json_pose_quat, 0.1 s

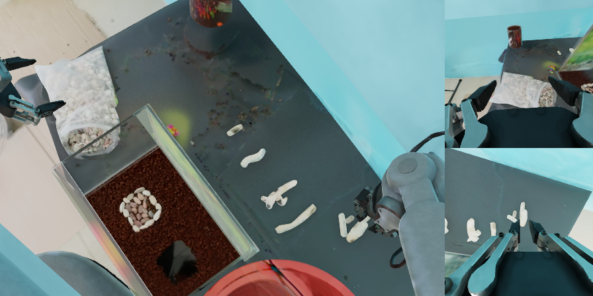R 469 -277 62, 0 0 -100, -7 -100 0, 22. L 299 335 137, 79 -20 -58, -25 -97 0, 100. Camera 145 -198 1096, 25 20 -95, 63 -78 0
{"right": {"position": [0.469, -0.277, 0.062], "rotation": [0.002, -0.999, 0.036, 0.001], "gripper": 0.022}, "left": {"position": [0.299, 0.335, 0.137], "rotation": [0.057, 0.882, -0.113, 0.455], "gripper": 0.100}}

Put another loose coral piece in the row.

{"right": {"position": [0.469, -0.279, 0.045], "rotation": [0.001, -0.999, 0.049, 0.001], "gripper": 0.030}}
